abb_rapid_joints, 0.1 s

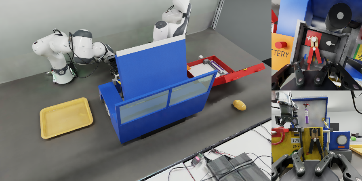R joints 22 71 58 -137 -137 40 151, 285 -99 120, 100 1 2, 1 -100 -3, 84. L joints 1 21 -47 -112 20 125 -73, 447 110 209, 4 1 -100, 28 -96 0, 76. Camera 1335 -459 1077, -64 29 -71, 41 91 0
T_ROB_R: MoveAbsJ [22.0,71.2,58.1,-137.3,-137.1,39.6,151.0], vmax, fine, tool0;
T_ROB_R: g_MoveTo 84.4;
T_ROB_L: MoveAbsJ [0.9,20.7,-47.3,-111.8,20.3,125.4,-72.6], vmax, fine, tool0;
T_ROB_L: g_MoveTo 76.0;

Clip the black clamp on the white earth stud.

T_ROB_R: MoveAbsJ [19.7,71.9,58.4,-137.7,-139.1,40.5,149.5], vmax, fine, tool0;
T_ROB_R: g_MoveTo 85.0;
T_ROB_L: MoveAbsJ [0.9,20.7,-47.3,-111.9,20.3,125.5,-72.6], vmax, fine, tool0;
